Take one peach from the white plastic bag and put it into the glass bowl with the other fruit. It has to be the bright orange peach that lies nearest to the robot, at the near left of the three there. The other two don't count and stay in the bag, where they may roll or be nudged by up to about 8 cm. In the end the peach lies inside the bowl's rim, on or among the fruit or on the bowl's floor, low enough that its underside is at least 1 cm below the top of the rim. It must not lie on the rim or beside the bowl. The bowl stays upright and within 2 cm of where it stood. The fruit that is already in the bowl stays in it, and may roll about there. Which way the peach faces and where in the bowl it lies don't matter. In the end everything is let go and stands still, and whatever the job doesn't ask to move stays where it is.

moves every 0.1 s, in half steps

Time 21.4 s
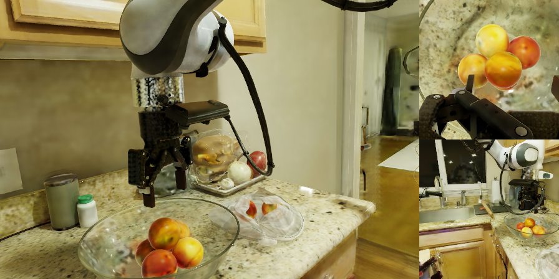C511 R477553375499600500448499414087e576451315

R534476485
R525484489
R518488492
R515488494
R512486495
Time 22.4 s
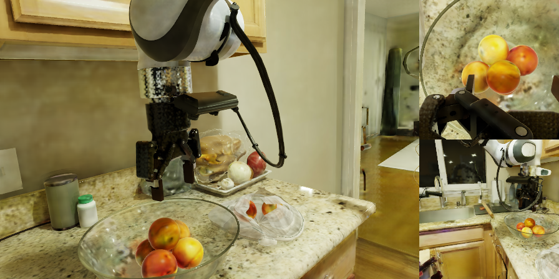C511 R481550373500600500448500415087e580448313

R497504501
R498504503
R496502503
R496502503
R496502503
R496502503
R496502503
R496502503
R496502503
R496502503
R496502503
R496502503
R496502503
R496500503
R496500503
R496498503
R496498503
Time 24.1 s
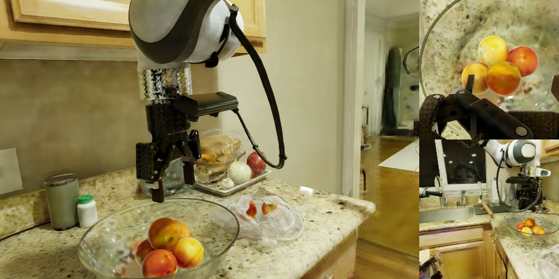C511 R481551373500600500448500415087e579448313

hold
hold
hold
hold
hold
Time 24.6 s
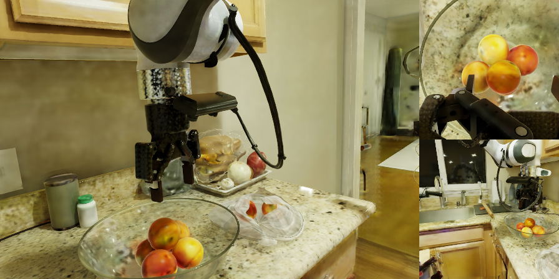C511 R481550373500600500448500415087e579448313

hold
hold
hold
hold
hold
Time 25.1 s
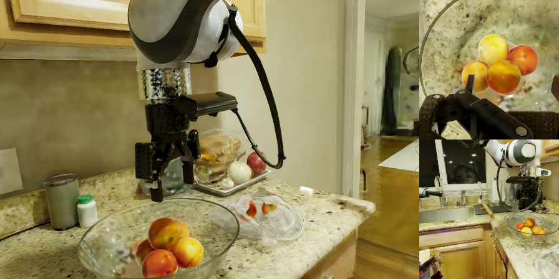C511 R481550373500600500448500415087e579448313

hold
hold
hold
hold
hold
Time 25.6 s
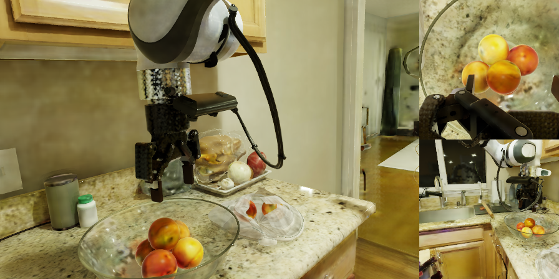C511 R481550373500600500448500415087e579448313

done
